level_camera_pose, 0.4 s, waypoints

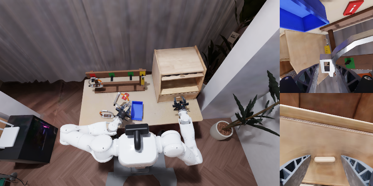R 362 1242 654, -7 20 98, 98 -18 11, 57. L -119 1155 541, 44 19 88, -87 -18 47, 26. Camera 1333, -1 87 50, 100 1 0
R591811413493520598598482511057 L470789385544519588413482547026

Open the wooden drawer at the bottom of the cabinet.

R590811413493521598598483511000 L470789385544519588413482547000
